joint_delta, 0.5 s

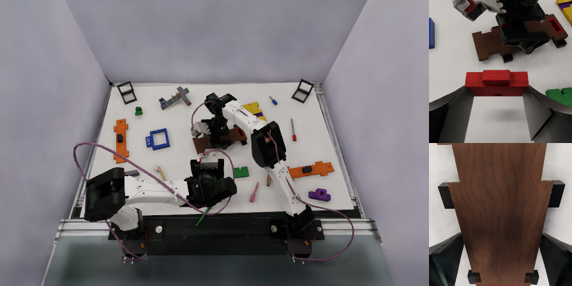R joints 35 144 128 -71 -14 -74, 400 -21 19, -8 24 -97, 95 32 0, 93. L joints -78 88 50 -15 -71 -53, 218 29 136, 97 2 -26, 2 -100 0, 63. Camera -184 -1 961, 51 1 -86, 0 -100 -1

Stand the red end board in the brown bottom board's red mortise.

R500500501500500500449 L500500500500500500460
